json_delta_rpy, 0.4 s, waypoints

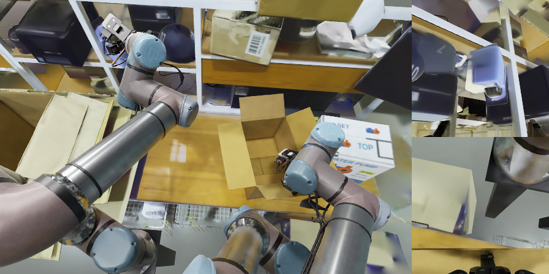R 235 -302 290, -19 -3 -98, -20 98 1, 0. L 638 321 563, 72 51 -47, -58 82 0, 87. Camera -17 3 1090, 49 3 -87, 8 -100 1

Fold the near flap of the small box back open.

{"right": {"position": {"x": -19.9, "y": -3.7, "z": -20.0}, "rotation": {"roll": 0.3, "pitch": -2.9, "yaw": 0.0}}, "left": {"position": {"x": 0.3, "y": -0.5, "z": -0.2}, "rotation": {"roll": 0.1, "pitch": 0.1, "yaw": -0.1}}}
